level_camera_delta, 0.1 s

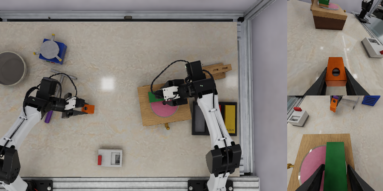R 94 1119 54, -69 72 -11, -15 1 99, 57. L -243 1173 -3, 85 50 -15, -5 -21 -98, 36. Camera 1230, 1 100 5, 100 -1 0

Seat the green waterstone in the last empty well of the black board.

R500500500500500500501 L510492503520511470464
